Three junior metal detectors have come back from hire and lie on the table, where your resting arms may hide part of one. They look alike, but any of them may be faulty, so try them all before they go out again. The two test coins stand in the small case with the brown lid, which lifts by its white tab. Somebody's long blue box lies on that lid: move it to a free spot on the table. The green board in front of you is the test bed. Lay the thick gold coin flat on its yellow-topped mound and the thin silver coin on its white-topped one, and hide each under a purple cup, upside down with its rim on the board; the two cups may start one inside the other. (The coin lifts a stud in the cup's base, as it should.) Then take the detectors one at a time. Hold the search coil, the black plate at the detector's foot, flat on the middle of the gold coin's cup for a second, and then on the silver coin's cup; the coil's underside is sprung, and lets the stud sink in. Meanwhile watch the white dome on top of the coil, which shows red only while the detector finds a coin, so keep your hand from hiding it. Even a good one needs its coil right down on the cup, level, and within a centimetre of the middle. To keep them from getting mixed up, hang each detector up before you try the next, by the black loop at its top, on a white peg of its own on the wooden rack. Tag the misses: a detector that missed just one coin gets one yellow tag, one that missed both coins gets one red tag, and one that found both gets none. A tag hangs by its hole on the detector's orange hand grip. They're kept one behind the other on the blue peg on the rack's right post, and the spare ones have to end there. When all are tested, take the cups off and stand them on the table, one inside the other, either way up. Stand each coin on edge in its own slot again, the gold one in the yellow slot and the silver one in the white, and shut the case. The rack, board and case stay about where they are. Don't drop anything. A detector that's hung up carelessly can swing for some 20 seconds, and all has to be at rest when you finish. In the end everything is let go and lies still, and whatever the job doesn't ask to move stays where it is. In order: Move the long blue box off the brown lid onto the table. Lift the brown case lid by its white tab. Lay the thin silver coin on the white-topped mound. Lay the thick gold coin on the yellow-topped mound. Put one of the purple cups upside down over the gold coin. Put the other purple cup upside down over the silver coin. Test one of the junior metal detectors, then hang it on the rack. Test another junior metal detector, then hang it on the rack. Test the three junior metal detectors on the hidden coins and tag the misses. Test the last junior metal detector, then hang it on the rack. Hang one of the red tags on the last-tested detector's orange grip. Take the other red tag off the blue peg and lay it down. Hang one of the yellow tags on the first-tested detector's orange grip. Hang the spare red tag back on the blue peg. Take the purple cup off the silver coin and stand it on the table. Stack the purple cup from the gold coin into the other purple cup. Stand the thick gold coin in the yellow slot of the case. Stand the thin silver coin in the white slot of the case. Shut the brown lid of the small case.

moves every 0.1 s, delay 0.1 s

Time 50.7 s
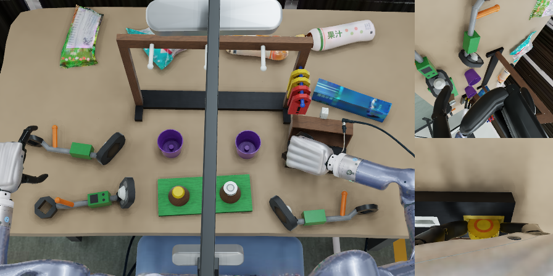C568 R562811362506594532401501514039e605740278 L406775350564560549486447583099e384711272

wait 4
R498487499499501501490
R495474498497501501490
R485477495492503503490
R476486492487504506490
R471490490486504507490
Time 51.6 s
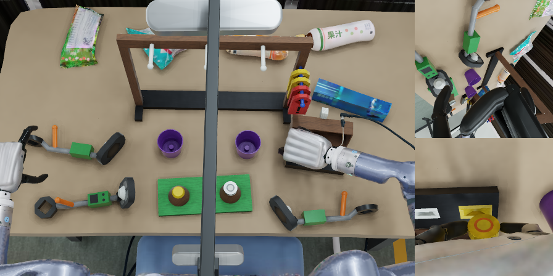C568 R558803361502597523402498518039e608736277 L406775350564560549486447583099e384711272

R470490490485505507490
R470490490485505507490
R470490491485504507490
R470491491485504507490
